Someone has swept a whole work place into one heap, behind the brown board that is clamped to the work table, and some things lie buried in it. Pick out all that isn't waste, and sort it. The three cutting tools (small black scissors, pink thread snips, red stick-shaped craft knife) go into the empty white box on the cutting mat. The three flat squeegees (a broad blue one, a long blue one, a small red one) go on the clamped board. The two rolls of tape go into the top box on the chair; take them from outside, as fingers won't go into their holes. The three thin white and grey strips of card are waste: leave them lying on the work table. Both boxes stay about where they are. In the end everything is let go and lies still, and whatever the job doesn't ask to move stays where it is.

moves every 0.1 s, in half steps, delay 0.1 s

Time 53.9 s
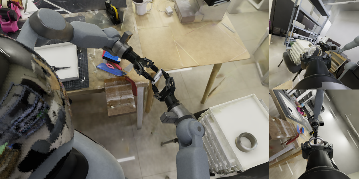C559 R520699382465509593546415525082e544699222 L526700378576521438453453426096e417626379

L501500506502498499506
L501500506
L500500504
hold
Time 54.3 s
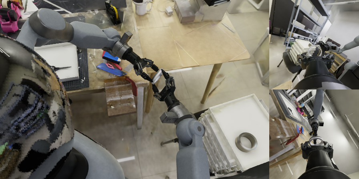C559 R520699382465509593546415525082e545699222 L526700378576521439453453425101e417626379

R521506488498500496490 L487496511501500502500
R540510476495500494490 L474494519
R559516471488500484490 L461496525507502505500
R564516471484498477490 L455502526509502509500
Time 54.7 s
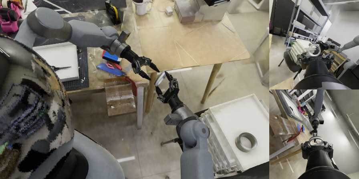C559 R527702379465516592541414530082e549696220 L521701381575525439454454424101e414624379

R549506483489500483490 L468496518505500506500
R549506483487500482490 L461506512510502511488
R556514477481498474490 L452512515514502515488
R551502486488500479490 L466504517510500511491
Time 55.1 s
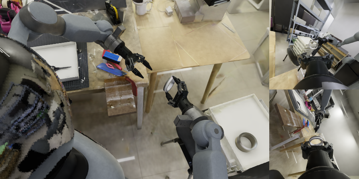C559 R536705375467529590529413539082e555691218 L514701385573534440456456422095e411619379

R548504485488500479490 L466506512511502513500e492464497
R558516478481500474490 L453512514515504517500
R550506485486500480490 L465504515512502512500
R548506485486498480490 L464508513511500513500
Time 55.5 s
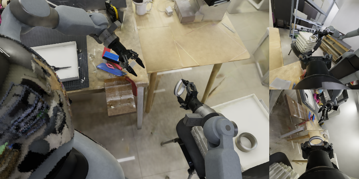C559 R547707371473544586516414549082e563685217 L506703388568546443459459418090e408611379

R558516478482498476490 L453514514513502518500
R550508485488500479490e519484506 L465506515511500513500
R548512484486500480490 L466506512512500512500
R557514479482500476490 L452514515514502515500
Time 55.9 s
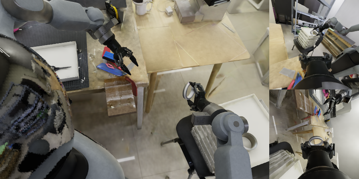C559 R557710367480556580503419558082e568681218 L498705391563558447463463415090e405605378

R551506486486500480490 L467504514510502511500
R548510485486500480490 L466508512511502513500
R560518477481498474490 L454512516515502517500
R549510483486498480490 L466506512512502512500
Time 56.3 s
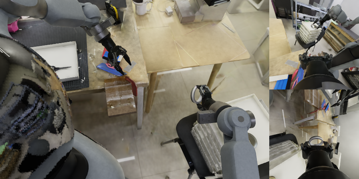C559 R569713363491570571488428569082e573677221 L488708395554570454465468412090e403598376

R550510485486500480490 L463508511511502513500
R562518477479500475490 L452514516515502517500
R548510485484500481490 L467506514512500512500
R548508485486500480490 L467506509510500511500
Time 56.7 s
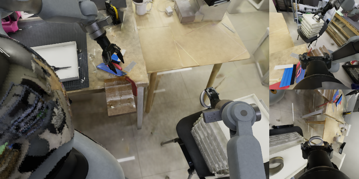C559 R579715359501577564479438575082e576673224 L481709398547578459467473410090e402593374

R560516477481498474490 L452512515512502516500
R549510483486500480490 L464508513511502513500
R549510483487500482490 L466508512512502512500
R562516477480500477490 L454512516515502517500
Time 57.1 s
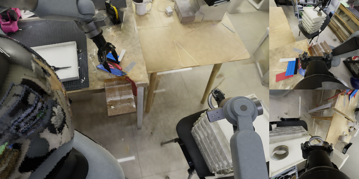C559 R589717356513582555470450581082e578671227 L473711401539585466469477408090e401589372

R549512483484500481490 L465506510511502513500
R545514487486500480490 L467506509511502513500
R558522478481500474490 L452512516515502517500
R541516484485498483490 L466508512511502513500
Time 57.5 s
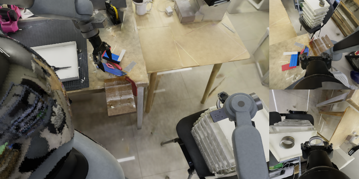C559 R602721351529585543463469587082e580669230 L463714405527593476470484406090e401583370

R538524486485498483490 L465508510511502513500
R551536482481500474490 L452512516515502517500
R533532486485500483490 L465506510511502513500
R528538489486500485490e506492517 L467508509511502513500
